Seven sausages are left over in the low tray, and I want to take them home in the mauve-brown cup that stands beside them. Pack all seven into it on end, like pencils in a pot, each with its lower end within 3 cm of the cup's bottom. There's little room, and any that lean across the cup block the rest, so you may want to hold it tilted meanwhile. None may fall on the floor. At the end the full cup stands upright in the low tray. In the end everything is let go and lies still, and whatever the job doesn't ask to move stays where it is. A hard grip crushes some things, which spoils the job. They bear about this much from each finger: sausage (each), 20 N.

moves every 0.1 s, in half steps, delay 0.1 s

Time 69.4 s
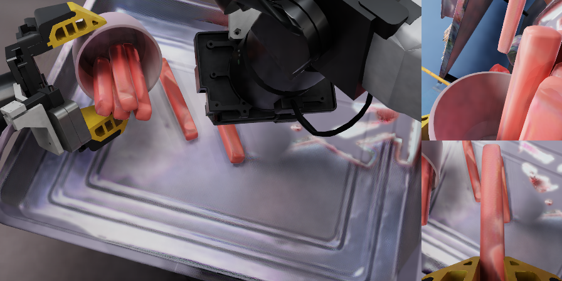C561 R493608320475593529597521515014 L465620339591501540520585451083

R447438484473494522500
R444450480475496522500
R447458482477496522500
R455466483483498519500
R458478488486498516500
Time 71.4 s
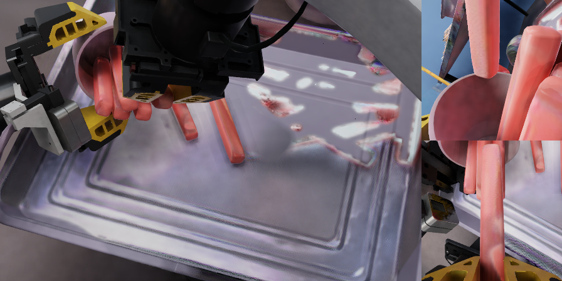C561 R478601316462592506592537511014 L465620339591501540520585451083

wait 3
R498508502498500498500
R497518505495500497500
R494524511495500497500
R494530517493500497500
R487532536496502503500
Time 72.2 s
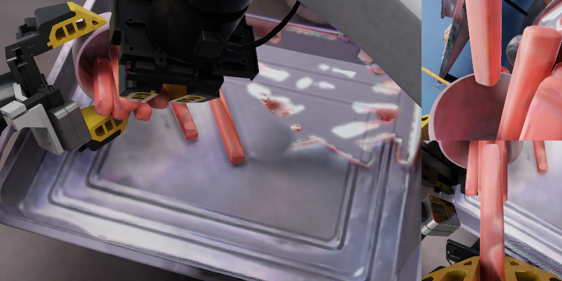C561 R477603317463593504592537511014 L465620339591501540520585451083

R485532551497504507500
R490526544497502507500
R496524541497502505500
R494520539499500506500
R493518537
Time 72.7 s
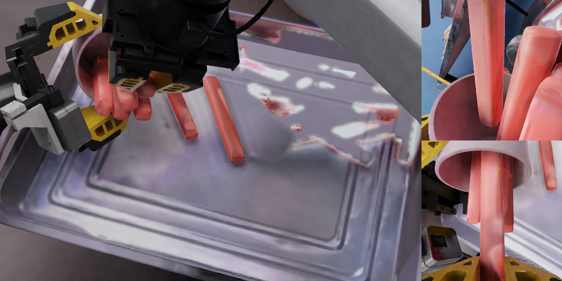C561 R472608324458591504591541509014 L465620339591501540520585451083

R497518533499500504500
R498514529
R500514526499500504500
R502512524
R502514524
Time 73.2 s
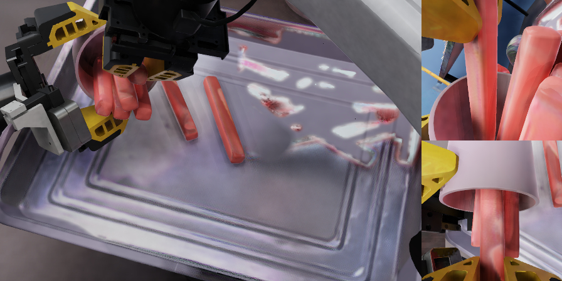C561 R470610329456590504589544508014 L465620339591501540520585451083

R502514524498500502500
R503512522
R505510518
R506508513
R508506511
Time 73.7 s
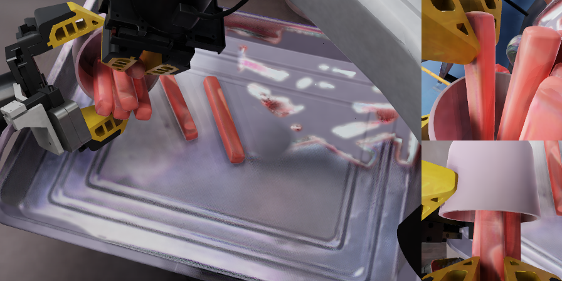C561 R470611331455589503589545507014 L465620339591501540520585451083

R508506511
R508506511500500500516
R508508511500500500516
R507506509500500500508
R505508503
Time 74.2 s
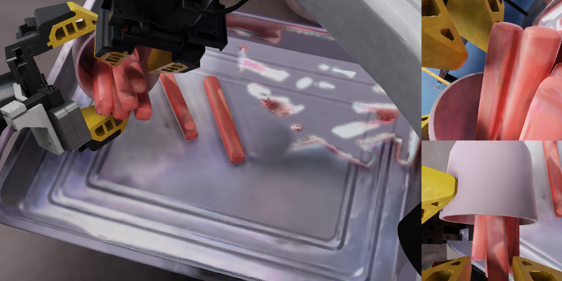C561 R470611332454589504589546507029 L465620339591501540520585451083

R502506500
R500506498
R502506498
R502506498
R502506498
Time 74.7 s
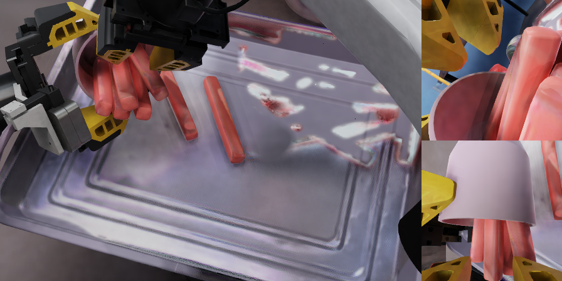C561 R470611332454589504589546508029 L465620339591501540520585451083

R502506498
R502506498
R502506498
hold
hold
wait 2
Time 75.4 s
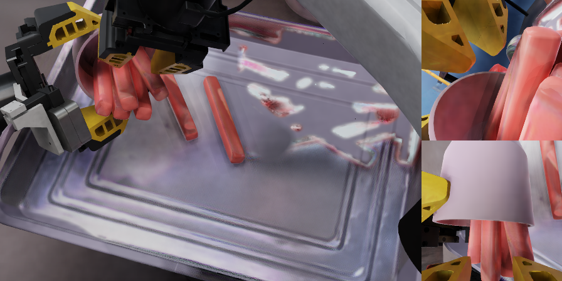C561 R471613332455589503589545507029 L465620339591501540520585451083

hold
R518482497506500497500
R537466492510500497500
R555480488523498490500
R570490481536498486500
R569498477546498483500
R567510476548500481500
R560524479547500477500
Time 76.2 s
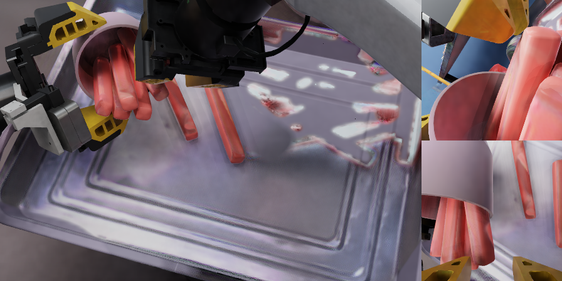C561 R481617329459590518591538515029 L465620339591501540520585451083

R551534474547500475500
R545534475547500475500
R545532479547500475500
R547528487549502474500
R545526491547502475500
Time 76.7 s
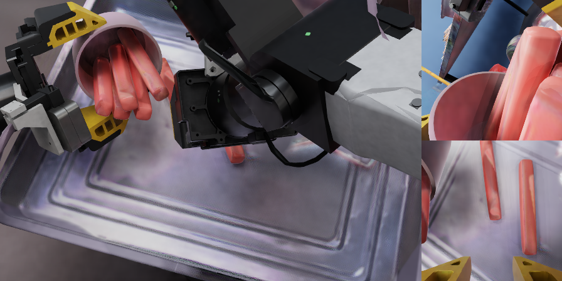C561 R489630324470585544594520526029 L465620339591501540520585451083

R538512494535504479500
R530508499528504482500
R519502503523504489500
R516502502521502491500
R512500500517502493500
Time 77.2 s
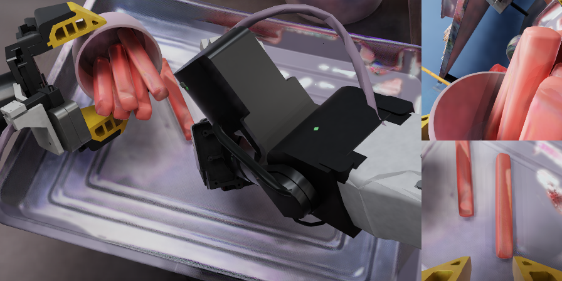C561 R492637323477581554596509528029 L465620339591501540520585451083

R510494500516502496500
R508492501516502496500
R508492501516502496500
R506492499514502496500
R506490499514502498500
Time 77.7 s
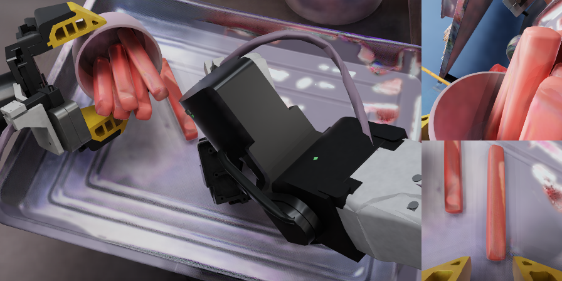C561 R494641323479579558596505528029 L465620339591501540520585451083

R504484501512502498500
R504480501510502499500
R502476502510502499500
R500476502510502500500
R500476502508500501500
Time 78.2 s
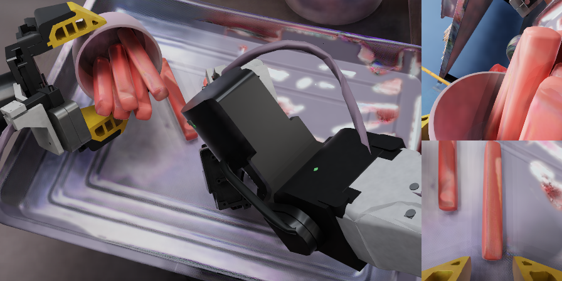C561 R494641323480578559596504528029 L465620339591501540520585451083

R500476502508500501500
R500480502508500501500
R500488500
R500496500
hold
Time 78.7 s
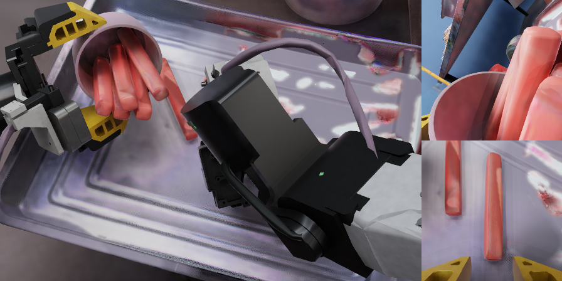C561 R494639323479576562596503528029 L465620339591501541520585451083

hold
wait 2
R497512509
R496522517498502500500
R499532518
R500542516493502495500
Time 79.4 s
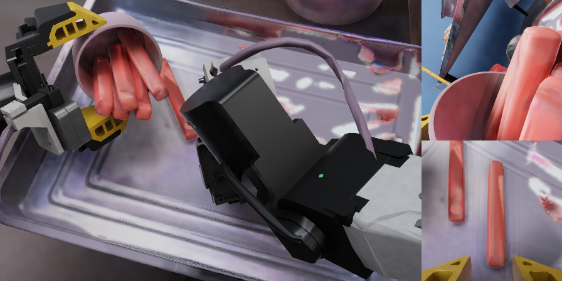C561 R493640325478574563596504528029 L465620339591501541520585451083

R500540516495502497500
R502534516495502497500
R506534513493502497500
R506536513493502497500
R504536514493502497500
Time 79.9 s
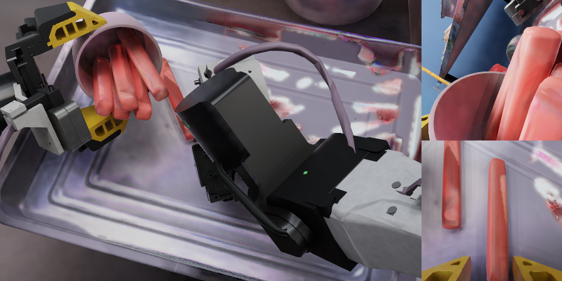C561 R492642327479574564596504528029 L465620339591501541520585451083

R505532509493502497500
R505528505493502497500
R505522503494502499500
R507522503493502497500
R507522503493502497500
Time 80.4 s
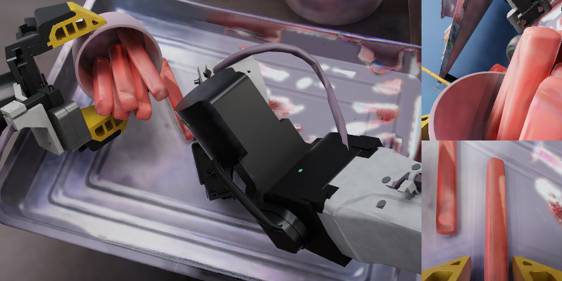C561 R492644328479574564596503528029 L465620339591501541520585451083

R507522503493502497495
R505516503496500499495
R500508502498500500494
R498504500498500500494
R498502500498498500494
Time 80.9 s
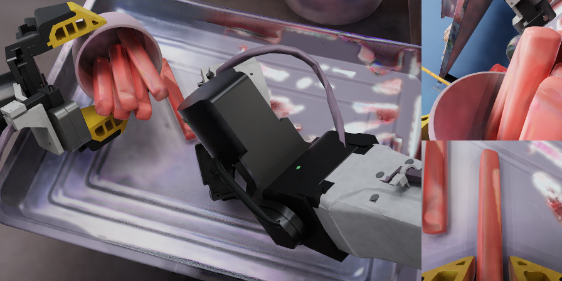C561 R493647328481576562596502527021 L465620339591501541520585451083

R498500500500498502494
R498498500500500502494
R498498500500500500495
hold
hold
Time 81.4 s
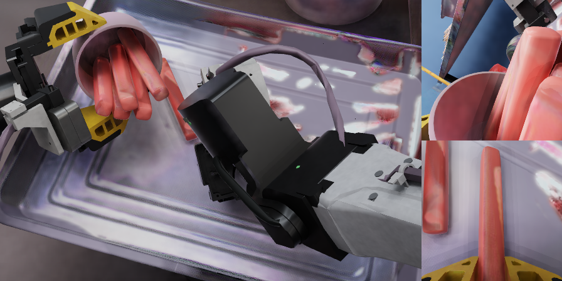C561 R493647328480576562596503527016 L465620339591501541520585451083

R500478500500500500507
R500460498 L502500498
R497432494494500503500 L503500495
R491408493491502507500 L503500493
R481386495488502516500 L506500489500502500490
R473372498487506522500 L508500485
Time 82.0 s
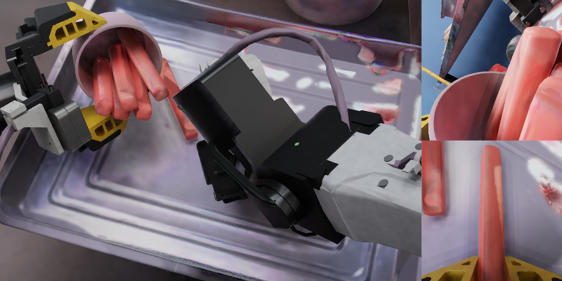C561 R495641324485584552596500527016 L465620339591501540520585451083

R476396502495506523500 L508500485
R475398498493506523500 L509502482
R484400486483506519500 L509502482502504500490
R479386483479506521500 L509506480
R474384486480508525500 L509512482502506500490
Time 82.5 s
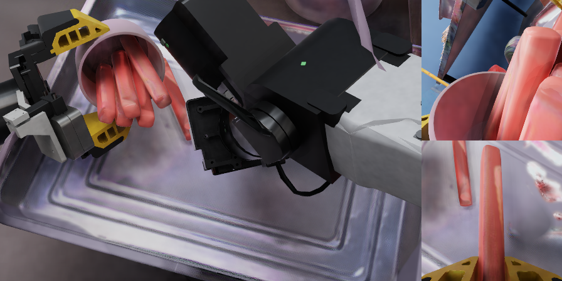C561 R493621320481590539597511523016 L466620337592501540520586453083

R471402480475506522500 L509520482498506500490
R468416478473506520500 L510526484494506499490
R460426476471506521500 L512526486494506499490
R455430472471506521500 L512522488496508499490
R447442472472504518500 L515512492496506499490
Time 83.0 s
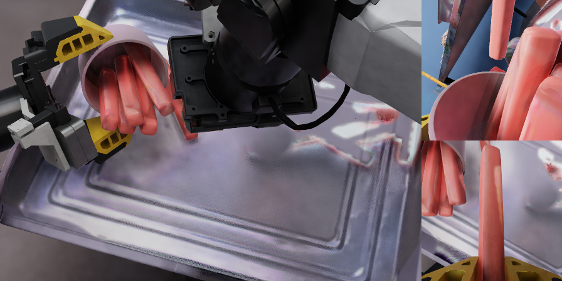C561 R489607315477595522597520517016 L467622336592501539519587454083

R445452474474504518500 L513508494494506499490
R450464475478504515500 L514506496494506499490
R452476479484502513500 L510504499496504499490
R457486484490500512500 L508500499
R462492488491500509500 L506500501
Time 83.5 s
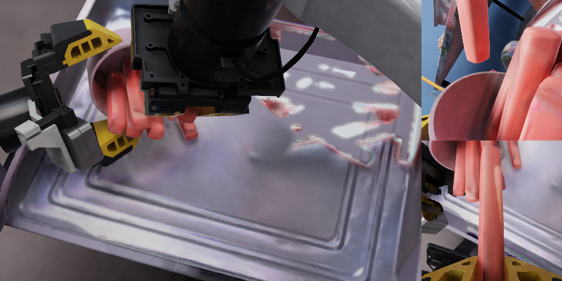C561 R482603313471595510595527511016 L469623335593501537518586452083

R468492489493500507500 L506500501
R470490490493500507500 L505500503
R472490490495500505500 L505500503
R472492490495500505500 L505498503
R474492490495500505500 L505498503
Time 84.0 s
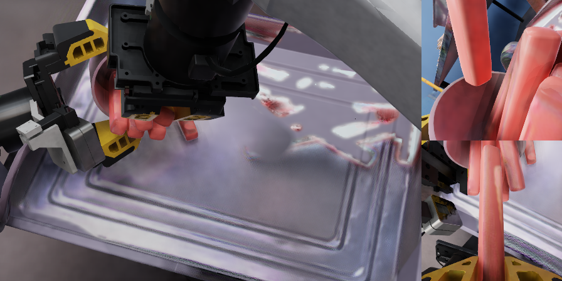C561 R478603312470595506595529510016 L469623335593501536518586452083

R480490491497500505500 L505498503
R485488492 L503498504
R489488492 L501498504
R489488492
R491488491
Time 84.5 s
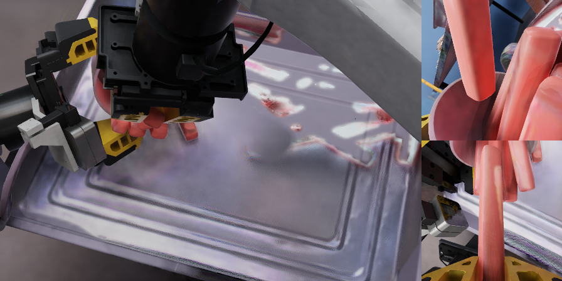C561 R476603312469595505595530509016 L470622335593501536518586452083

R491492493
R495496497
hold
hold
hold
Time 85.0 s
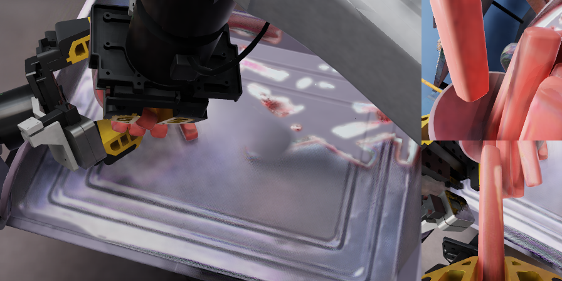C561 R475602311468595505594531509016 L470622336593501536518586452083

hold
R498510502498500498500
R497518507
R494522515
R493524521498502498500
R488532540498502502500
R484534555501502506500
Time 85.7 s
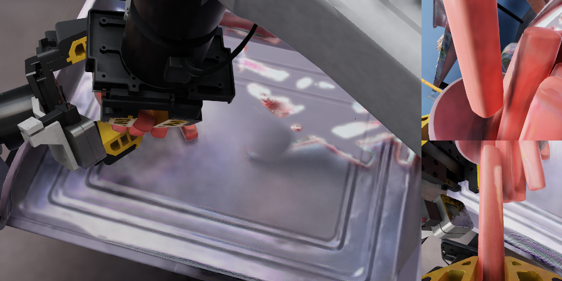C561 R473607314469595502595531508016 L470622336593501536518586451083

R489524548501502506500
R494518543503502506500
R492514542503500508500
R492516542503500506500
R495516537
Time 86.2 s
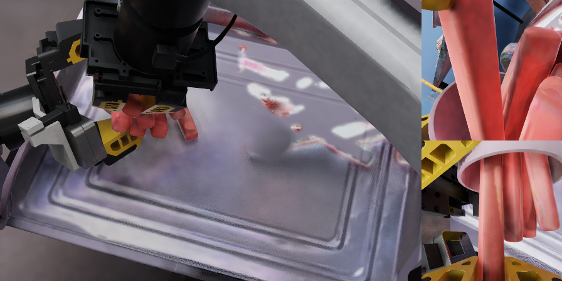C561 R470612321466594503594534506016 L470622336593501536518585451083

R495512533503500506500
R496506529505500505500
R498506527505500505500
R500508526
R500510526
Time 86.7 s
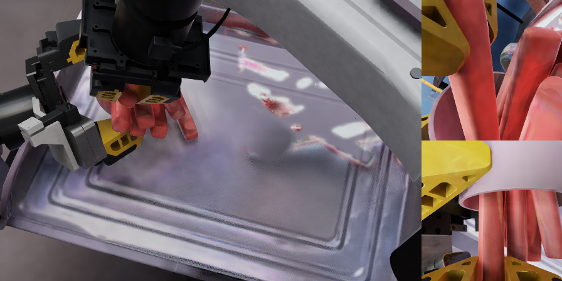C561 R468614324464593503593535506016 L470622336593501536518585451083

R502510526
R503504522
R503500518
R502496516
R502498514
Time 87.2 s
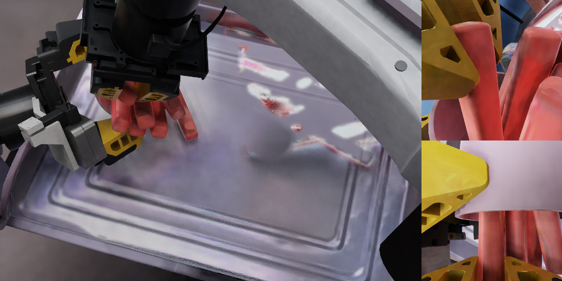C561 R468615325465593503593535506016 L470622336593501536518585451083

R504498514503498504514
R504498514503498504514
R506500511502500502508
R503502506
hold
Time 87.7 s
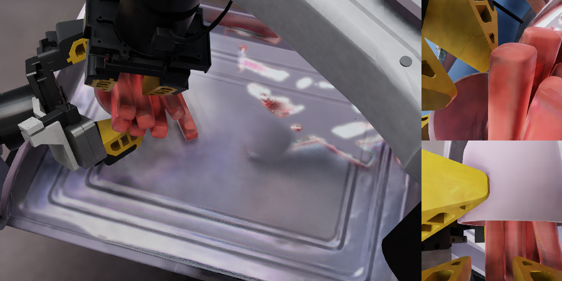C561 R468615327463593504593537507029 L470622336593501536518585451083

hold
R504504497
R504504497
R504502497
R504504497
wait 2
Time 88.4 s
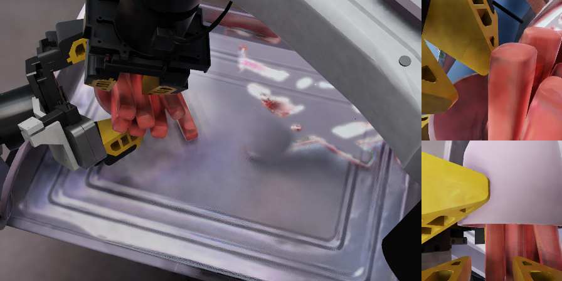C561 R468615327463593504593536507029 L470622336593501536518585451083

R500496500
R500496500
R500496500
R500496500
R500496500
R500496500
R500496500
R516478500506498499500 L493496497
R531460501512498498500 L487494494500498500490
R543470504526496496500 L476484487500494500490
R552486508538494494500 L461476480500490500490
R552510506543492490500 L453470473502488502490
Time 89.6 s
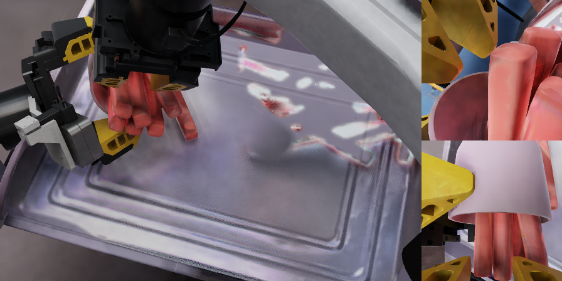C561 R473613328462591516592536513029 L466620336592501540520585452083

R550532507542492484500 L459476468500488500490
R541548504542492482500 L465484469500490500490
R537552503543492479500 L470490472498492500490
R530554498543492477500 L474490478498492500490
R523556494541490478500 L479488479500492500490
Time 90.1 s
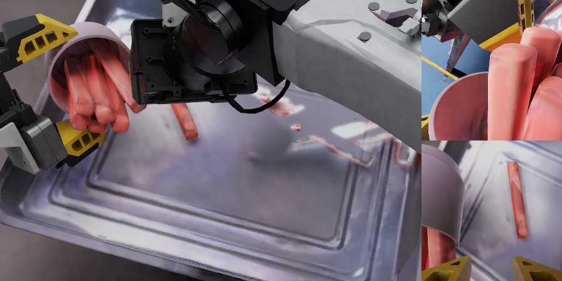C561 R478619331464584541593528525030 L459617333588501547524585453083

R525566490539490474500 L485490482502494500490
R528584488536492468500 L490490485500494500490
R528584486520494469500 L494490487
R524584484510496470500 L496486488
R510546500514498484500 L495496493
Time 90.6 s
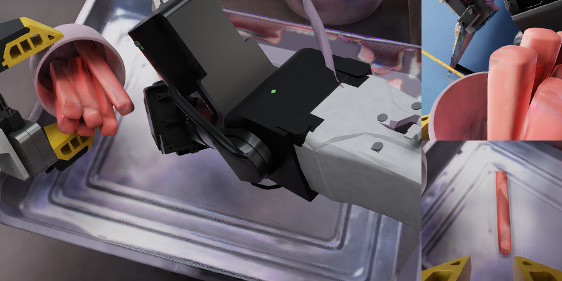C561 R481629330469575559593512534030 L457615332587501549524586455083

R504542499512498488500 L495502495
R505542495506498487500 L495500495
R503538495504498489500 L495500495
R501536496505498491500 L495500495498496498490
R501540494504498489500 L497502494
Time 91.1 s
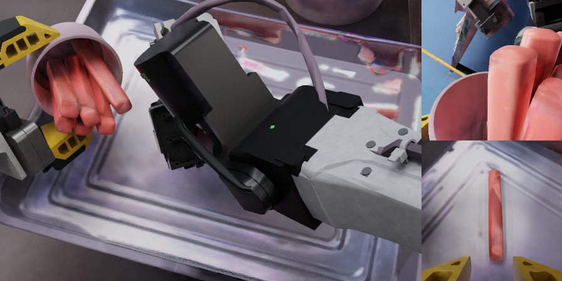C561 R481633331470571563593508535030 L456614332587501550525586456083

R503542493502498490500 L499504494
R501540494502498490500
R501534494500498490500
R501530494499498490500
R499524496499498492500
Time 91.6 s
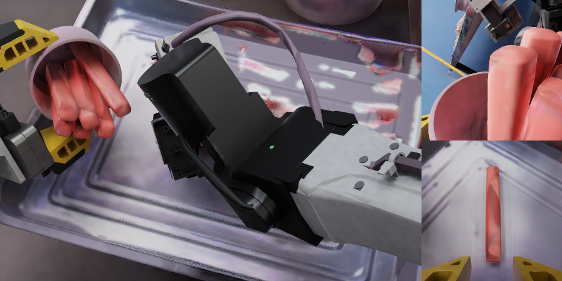C561 R482635331471570565593506536030 L456615331586501550526585454083

R499524496499498492500
R499524494497498492500
R501526494497498492500
R501520494497498494500
R501512496
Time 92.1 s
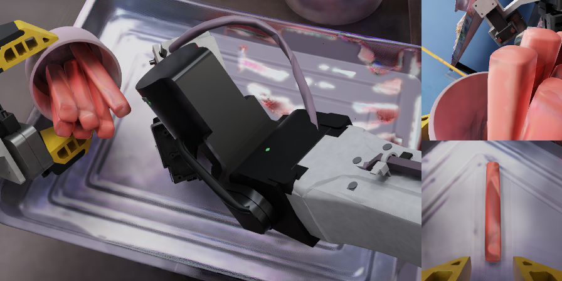C561 R482638330472571564593504537030 L456615331586501550526585454083

hold
hold
hold
R496512511
R493522519
R493528521500502500500
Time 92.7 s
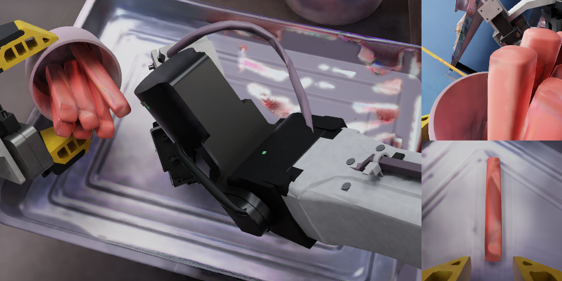C561 R481640331472571564593503537030 L456615331586501550526585454083

R497520521
R499512520
R499508518
R499508520
R499506522
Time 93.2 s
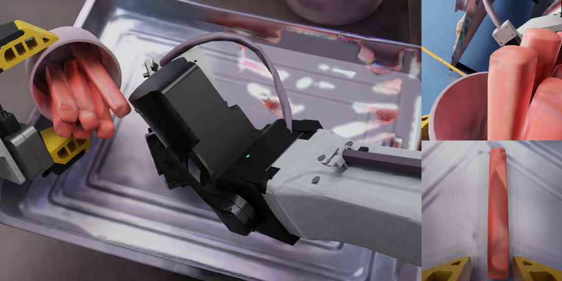C561 R479645333473572564593502537030 L456615331586501550526585454083

R500504524
R499496520
R498494516
R498494514
R498494514
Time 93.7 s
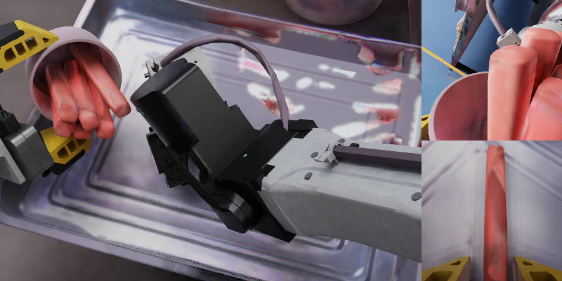C561 R479646334473571564593502537030 L456615331586501550526585454083

R498494514
R500496514500502502495
R498496512500502502495
R497496509500502502494
R499496504500500502494
R498494502500500502494
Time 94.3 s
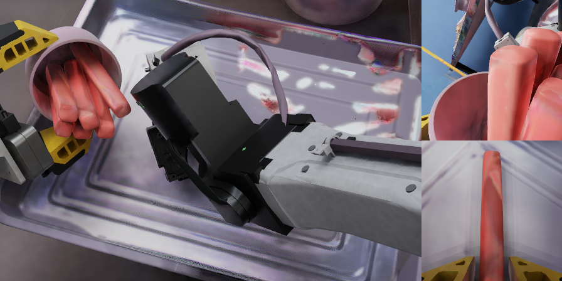C561 R479646336473571565593502536021 L456615331586501550526585454083

R500494500500500502494
R498494500500500502494
R498496500500500502495
R498494500
R498496500
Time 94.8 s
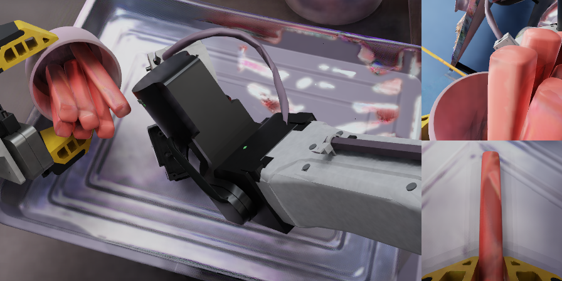C561 R479646336473571565593503536015 L456615331586501550526585454083

R498494500500500502507
R498496500
R498496500
R498496500
R500496500
R500478498
R501460496498500500500
R506436489494502503500 L502502500
R508414485493502507500 L504504497500502500490
R507398481490504514500 L506506497
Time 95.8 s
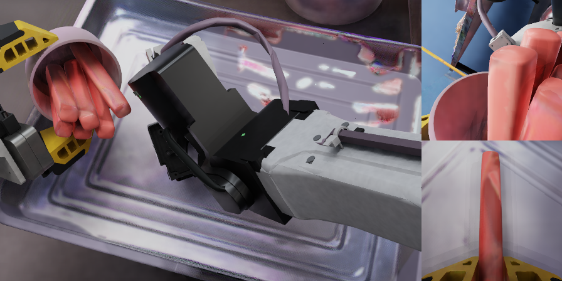C561 R482641332476578558593502536015 L456615330586501550525586455083

R509390478486506516500 L507506495500504500490
R504418485490504516500 L506508497
R503422481488504516500 L510510497498506500490
R510426470480504513500 L514512496498508498490
R507438477486504512500 L512512496498506498490
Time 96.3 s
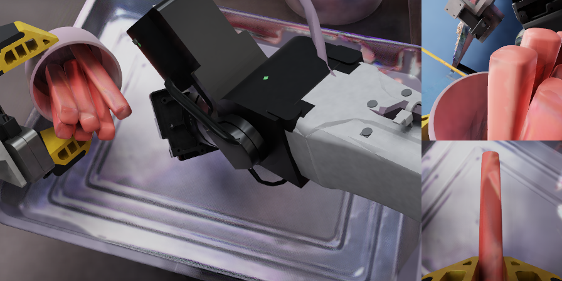C561 R485629327476584548594509533015 L457614330586500550525587457083

R499422480488506516500 L516520498494508499490
R503418467482506513500 L520526497490510498490
R502434475488504512500 L520522497491510497490
R496428476488506516500 L522522499496510499490
R501426465479506511500 L526526498496512499490
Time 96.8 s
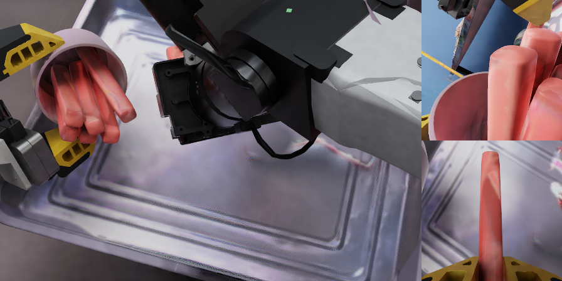C561 R486615321474589536595516528015 L459615330588500548523588458083

R496420460475506512500 L530528499491512497490
R482424464476506514500 L530528499491512497490
R474450463471504510500 L529524502494510499490
R468468462467504509500 L525524502492510499490
R460478466467504509500 L523522505494508499490
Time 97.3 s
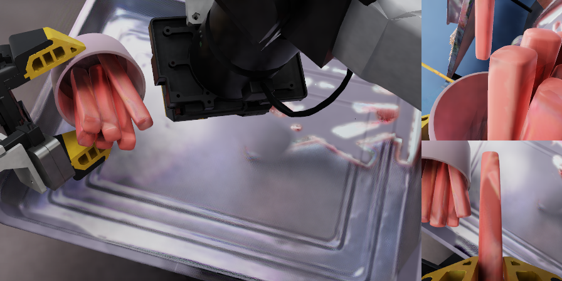C561 R486601314471593523595525521015 L463618330590500543521587455083

R456482466469502509500 L519518507496508499490
R459490472477500508500 L517514508496508499490
R460502478481500507500 L513512508496506499490
R463510483486500504500 L511508508496504499490
R468514487488500502500 L511508508
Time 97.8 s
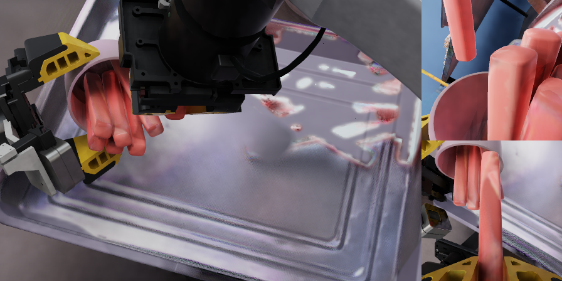C561 R480598310467594510594532515016 L465620329591501541520587454083

R472514488488498500500 L509506509
R474514490490498500500 L509506509
R472514490490498500500 L510506511496504499490
R472514488490498500500 L510506511
R478512489492498499500 L505504509
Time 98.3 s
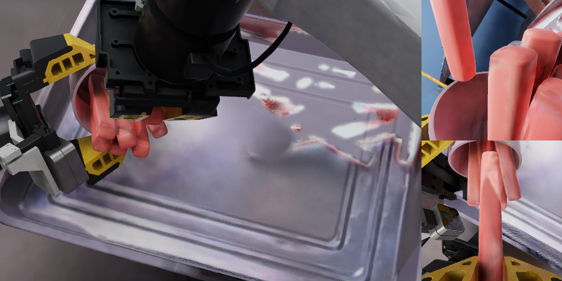C561 R476599310466594506594533513016 L466620329592501540520586453083

R484510490494498499500 L503500510
R490508489 L503498510
R491508491 L503498508
R493510491 L503500504
R493510491
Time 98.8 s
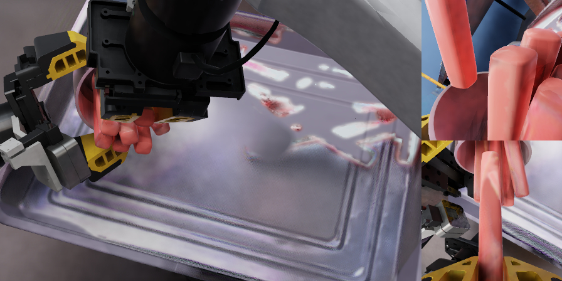C561 R475599309466594505594533512016 L466620330592501539519586452083

R493510493
R495508495
R500506498
hold
hold
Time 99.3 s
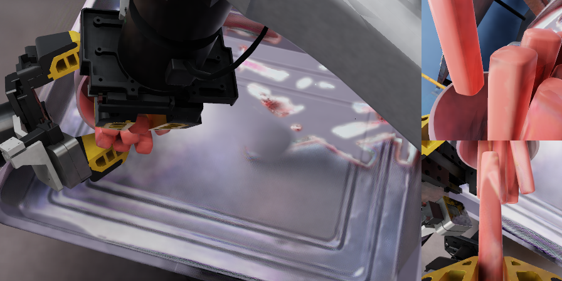C561 R474601309467594503594533513016 L466621330592501539519586452083

hold
R498510502
R497518505497500496500
R496526513
R493530519
R488536538500502500500
R485538551
R490532544500502502500
R494528543
